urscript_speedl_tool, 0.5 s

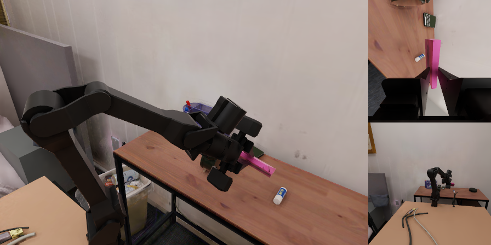R 179 424 538, 69 59 42, 44 -80 40, 14. Camera 604, 1 51 86, 100 -2 0

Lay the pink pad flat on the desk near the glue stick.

speedl(in_tool([-0.085, -0.143, 0.100, -0.03, -0.02, 0.04]), a=5)
rq_move(220)
